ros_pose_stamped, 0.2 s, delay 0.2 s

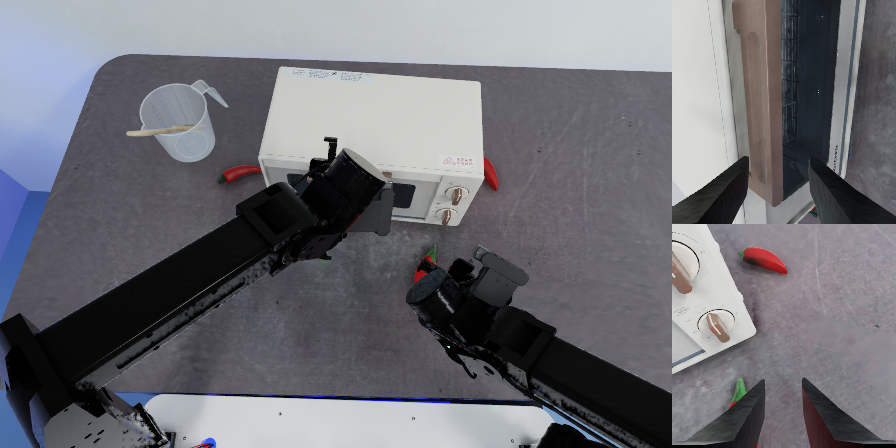R 275 -197 129, 75 -29 -59, -47 -86 -18, 21. L 374 31 202, 69 -6 -72, -71 8 -70, 37. Camera 38 7 774, 43 3 -90, 3 -100 -1
right_pose: {position: {x: 0.2746, y: -0.1969, z: 0.1294}, orientation: {x: 0.854, y: -0.260, z: 0.449, w: 0.034}}
right_gripper: {position: 0.0212}
left_pose: {position: {x: 0.3738, y: 0.0310, z: 0.2024}, orientation: {x: -0.621, y: 0.688, z: -0.274, w: 0.257}}
left_gripper: {position: 0.0371}

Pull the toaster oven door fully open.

right_pose: {position: {x: 0.2677, y: -0.1643, z: 0.1067}, orientation: {x: 0.877, y: -0.183, z: 0.445, w: 0.010}}
right_gripper: {position: 0.0486}
left_pose: {position: {x: 0.3739, y: 0.0310, z: 0.2025}, orientation: {x: -0.621, y: 0.688, z: -0.274, w: 0.257}}
left_gripper: {position: 0.0367}
